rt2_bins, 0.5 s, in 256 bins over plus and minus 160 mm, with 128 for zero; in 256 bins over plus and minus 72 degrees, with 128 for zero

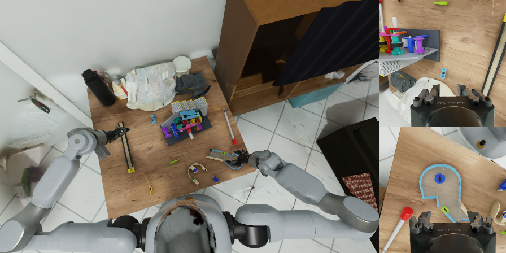R 329 -267 60, 31 44 -84, -66 74 14, 76. L 461 287 255, 43 -33 -84, -31 82 -48, 36. Camera 78 -21 1264, 36 -2 -93, -8 -100 -1

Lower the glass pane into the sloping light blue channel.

0 120 123 126 123 128 131 64 128 128 128 128 128 128 164
